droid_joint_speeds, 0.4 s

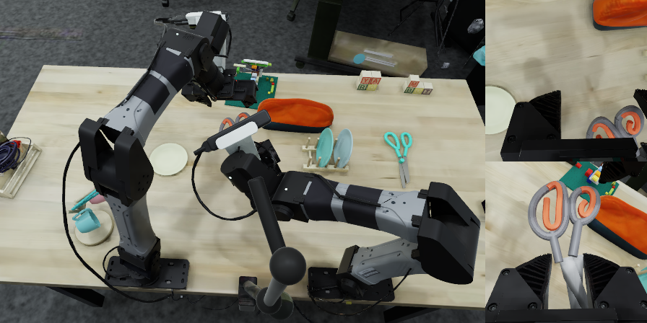R joints 66 74 47 -14 45 9, 264 17 183, 86 20 -47, 39 -86 34, 37. L joints -22 102 105 -68 5 -16, 392 74 216, 35 -24 -91, -15 -97 20, 93. Camera -196 0 869, 53 3 -85, 6 -100 0

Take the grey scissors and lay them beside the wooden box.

[-0.03, 0.13, 0.02, 0.18, 0.03, -0.06, 1.00, -0.07, 0.08, 0.11, -0.09, 0.00, -0.06, 0.00]
